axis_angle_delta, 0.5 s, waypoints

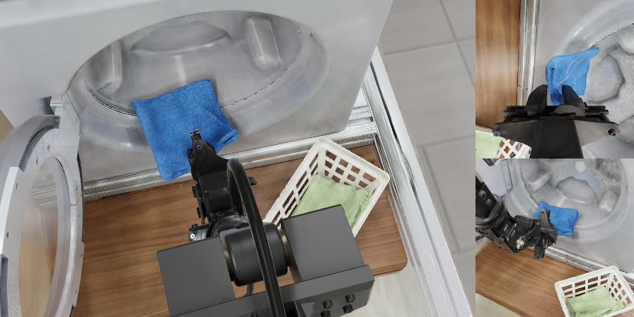R 289 16 125, 77 4 -64, 63 14 76, 17. Camera 6 34 811, 37 -8 -92, -20 -98 0

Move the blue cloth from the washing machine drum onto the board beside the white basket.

position: -8.0 4.9 -6.5; rotation: 0.15 0.89 0.44 18.3; gripper: 0.0
